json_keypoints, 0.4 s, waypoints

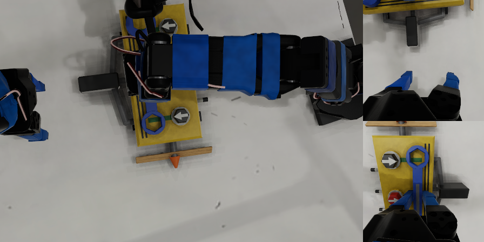R 64 -51 56, 0 1 -100, 10 100 1, 13. L 59 77 84, 8 -26 -96, -98 15 -12, 45. Camera 1 -5 717, 0 -13 -99, -24 -96 12
{"right": {"points": [64.1, -52.4, 176.1, 62.7, -67.6, 55.9, 66.0, -34.3, 56.3]}, "left": {"points": [50.3, 107.3, 199.7, 27.2, 81.4, 80.3, 91.5, 71.7, 87.9]}}

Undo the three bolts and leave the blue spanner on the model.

{"right": {"points": [63.4, -52.2, 176.1, 61.4, -74.0, 55.8, 65.9, -27.4, 56.4]}, "left": {"points": [50.3, 107.3, 199.7, 26.8, 81.5, 80.2, 91.9, 71.6, 87.9]}}
